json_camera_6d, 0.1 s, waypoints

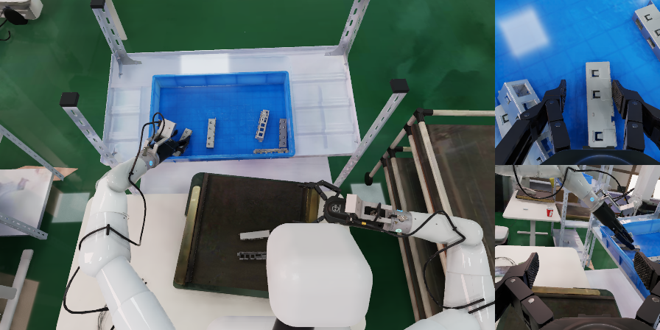R 130 106 881, -97 -15 20, 21 -93 30, 99. L -256 -118 1237, 27 -40 87, 91 40 -10, 51. Camera 1363, -1 -48 -88
{"right": {"position": [0.130, 0.106, 0.881], "rotation": [-0.138, -0.332, -0.933, 0.209, -0.931, 0.300], "gripper": 0.099}, "left": {"position": [-0.256, -0.118, 1.237], "rotation": [0.312, -0.823, -0.475, 0.910, 0.403, -0.100], "gripper": 0.051}}

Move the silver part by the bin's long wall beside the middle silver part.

{"right": {"position": [0.130, 0.106, 0.881], "rotation": [-0.138, -0.332, -0.933, 0.209, -0.931, 0.300], "gripper": 0.099}, "left": {"position": [-0.251, -0.116, 1.239], "rotation": [0.314, -0.822, -0.475, 0.908, 0.407, -0.103], "gripper": 0.052}}
